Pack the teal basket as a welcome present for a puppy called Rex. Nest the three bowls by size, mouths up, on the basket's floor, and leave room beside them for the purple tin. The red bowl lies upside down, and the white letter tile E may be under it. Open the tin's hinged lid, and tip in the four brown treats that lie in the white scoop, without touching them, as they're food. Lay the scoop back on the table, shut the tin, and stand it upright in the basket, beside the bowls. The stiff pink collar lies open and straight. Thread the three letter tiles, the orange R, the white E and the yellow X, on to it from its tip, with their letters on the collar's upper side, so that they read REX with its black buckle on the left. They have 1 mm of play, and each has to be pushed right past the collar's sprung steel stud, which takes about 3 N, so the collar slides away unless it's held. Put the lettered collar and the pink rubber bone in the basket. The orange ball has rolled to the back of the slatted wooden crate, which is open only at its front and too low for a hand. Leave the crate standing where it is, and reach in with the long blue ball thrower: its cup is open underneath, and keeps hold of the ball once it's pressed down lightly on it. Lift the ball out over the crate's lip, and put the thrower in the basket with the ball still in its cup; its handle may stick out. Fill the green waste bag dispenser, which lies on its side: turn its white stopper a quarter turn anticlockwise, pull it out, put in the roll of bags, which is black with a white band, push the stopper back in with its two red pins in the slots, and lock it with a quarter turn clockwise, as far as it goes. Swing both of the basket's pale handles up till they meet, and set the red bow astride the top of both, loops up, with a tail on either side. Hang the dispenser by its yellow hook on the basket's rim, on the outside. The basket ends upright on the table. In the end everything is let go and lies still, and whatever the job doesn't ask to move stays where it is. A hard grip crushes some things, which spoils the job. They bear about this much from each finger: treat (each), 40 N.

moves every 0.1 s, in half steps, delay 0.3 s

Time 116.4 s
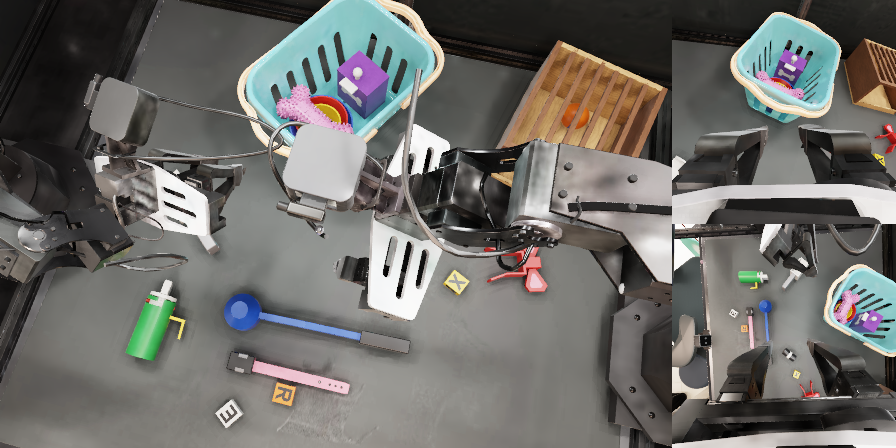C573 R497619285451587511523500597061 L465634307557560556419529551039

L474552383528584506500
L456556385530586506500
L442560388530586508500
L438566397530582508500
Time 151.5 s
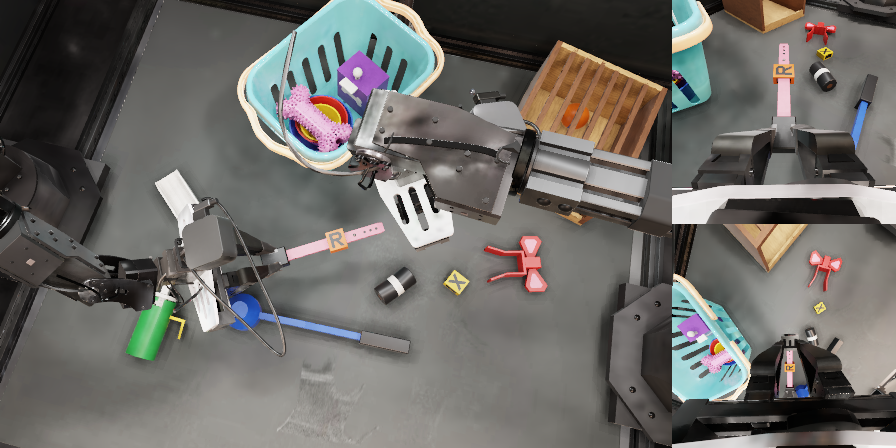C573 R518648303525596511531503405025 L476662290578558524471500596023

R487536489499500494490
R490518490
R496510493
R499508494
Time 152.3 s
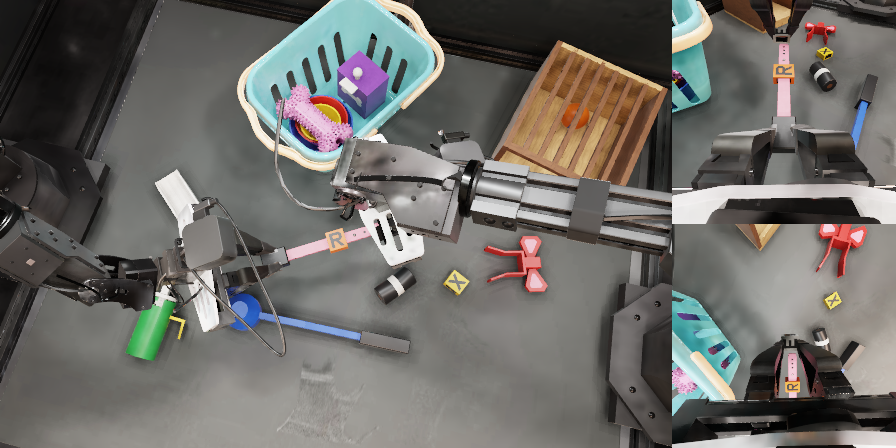C573 R515661303527596510531501405025 L476662290578558524471500596023

hold
hold
hold
hold
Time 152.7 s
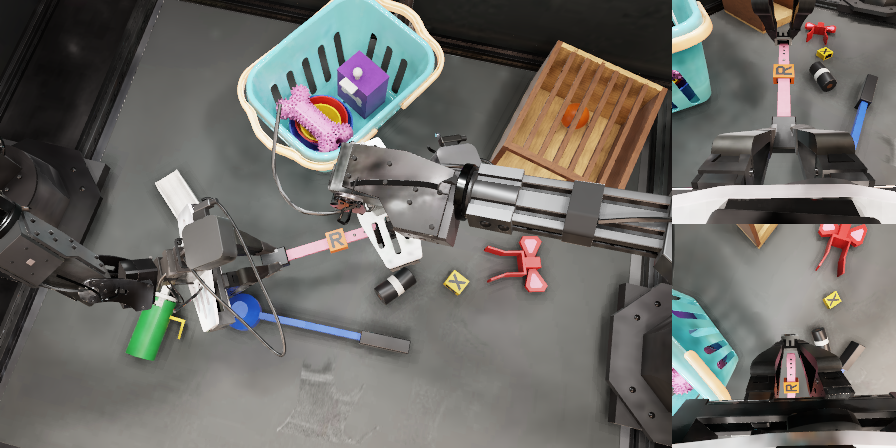C573 R515661302528596510531501405025 L476662290578558524471500596023

R498498498500502498490
R495498497501502496490
R495496497
R497498497
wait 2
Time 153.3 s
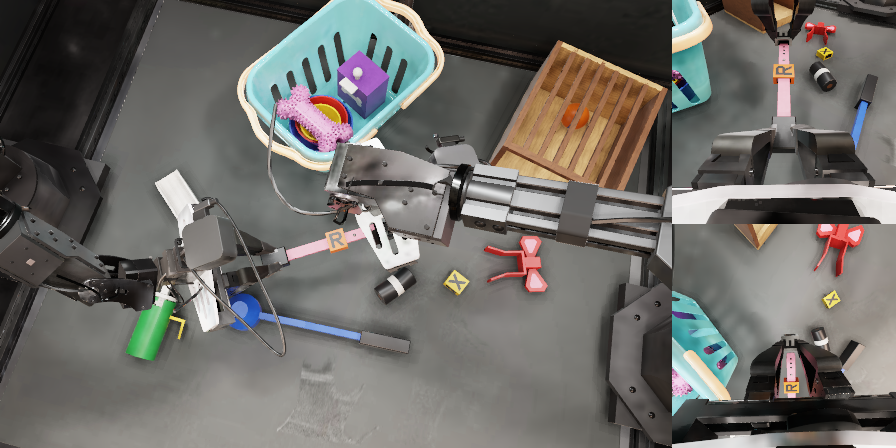C573 R514661302530595510530501405025 L476662290578558524471500596023

hold
R493502497498500502490
R487506497497500507490
R482504494496500509490
R480504492496500511490
R487504495498500509490
R491502498
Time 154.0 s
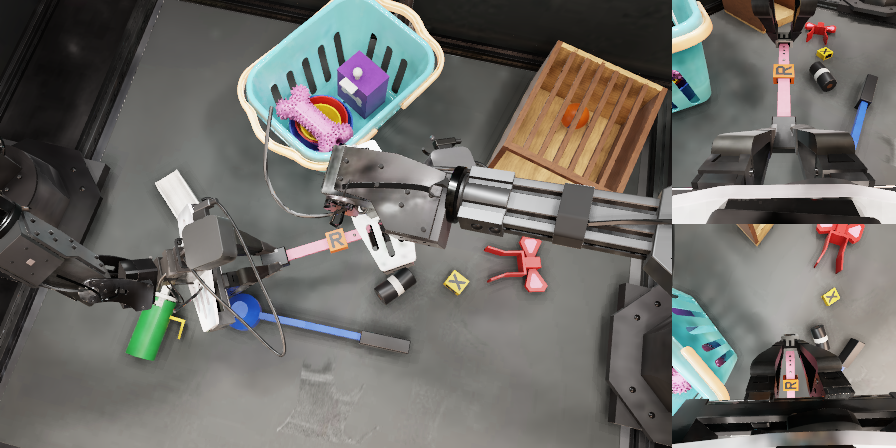C573 R513662301527596509530501405025 L476662290578558524471500596023

hold
hold
hold
hold
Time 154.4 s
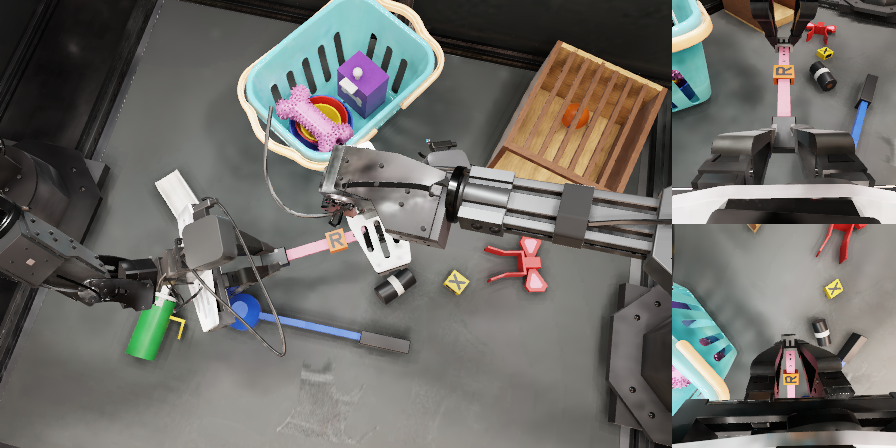C573 R511662301524597509530501405026 L476662290578558524471500596023

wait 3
R487498499
R468498495
R457498491502500498490
R457500489
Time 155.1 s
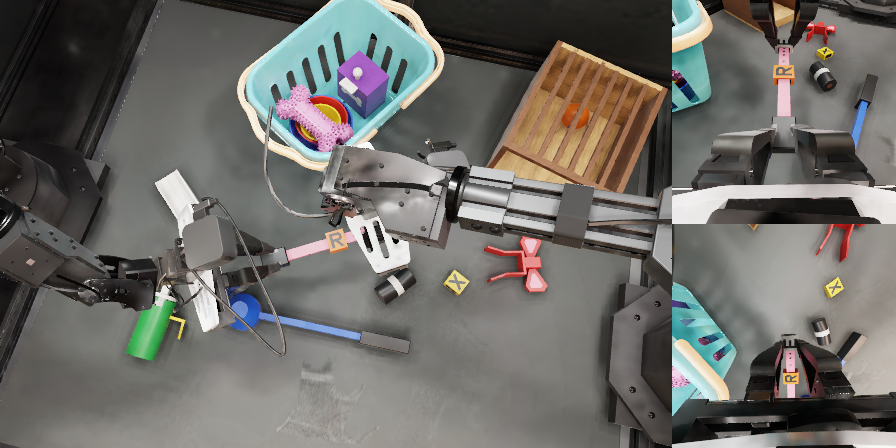C573 R510662300524597508530501405026 L476662290578558523471500596023

R459500489503498497490
R461500490
R460500488503500495490
R458500487
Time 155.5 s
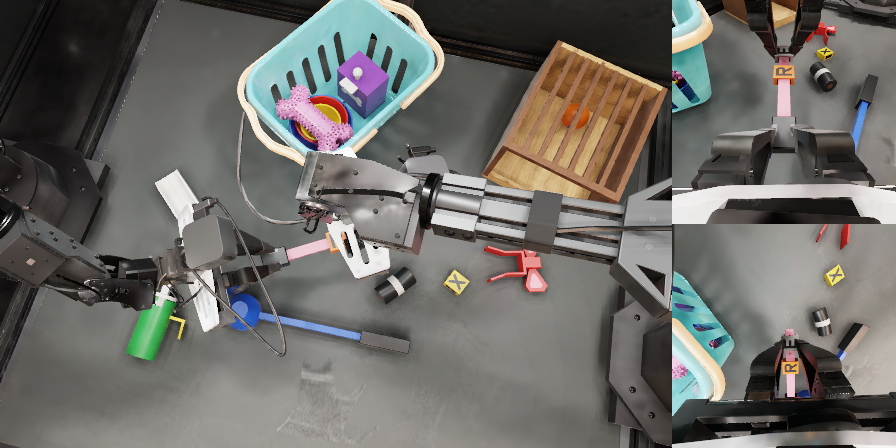C573 R504662299525596509530501405026 L476662290578558524471500596023

R459500489
R460500488502500498490
R477500491
R492500494502500498490
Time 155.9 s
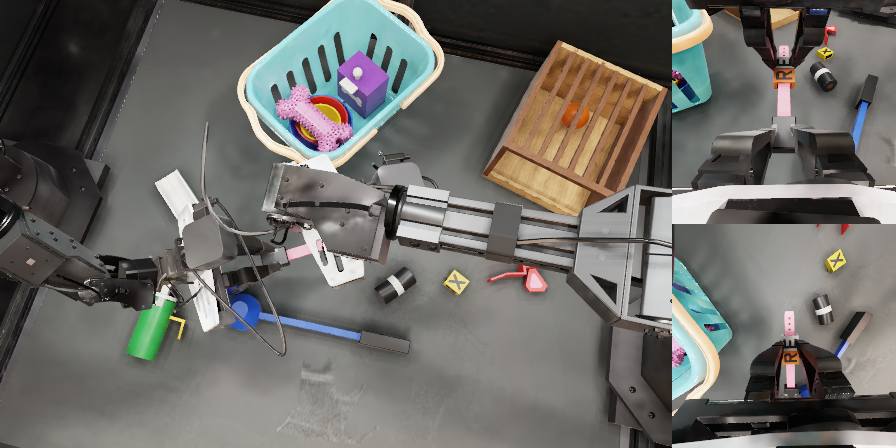C573 R498662297527596509530501405026 L476662290578558524471500596023

hold
R497500497
hold
R497500497
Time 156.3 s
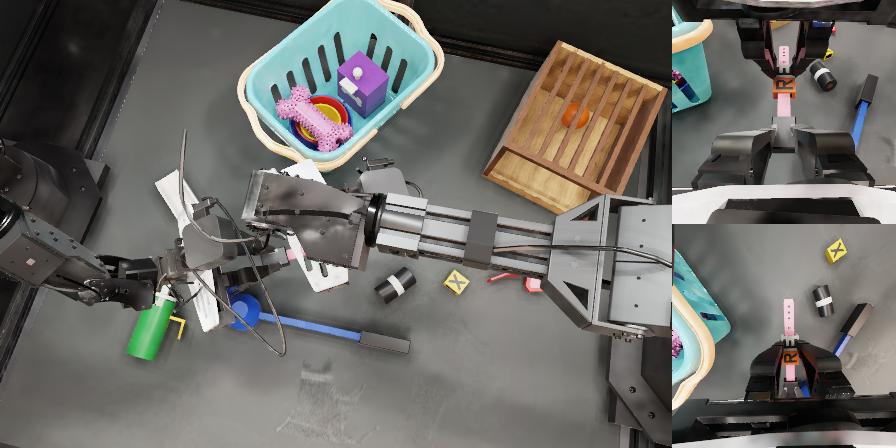C573 R495663296529595510530501405026 L476662290578558524471500596023

R497500497
R497500497
R498498498
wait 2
R497500497
R498500498500500500515
R500500498500500500515
